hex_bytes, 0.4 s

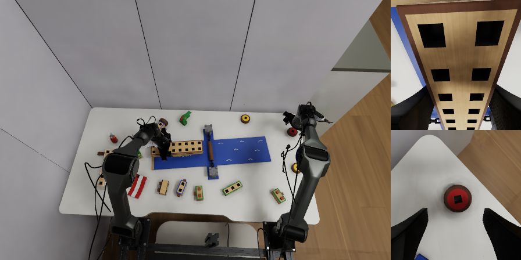R 512 1020 575, 18 97 18, 67 1 -74, 76. L -132 1027 459, 27 96 5, -7 -3 100, 63. Camera 1089, 0 88 48, 100 0 0

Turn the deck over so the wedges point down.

7F97F88028008008003EC8237FE88B7EE8107FF80E
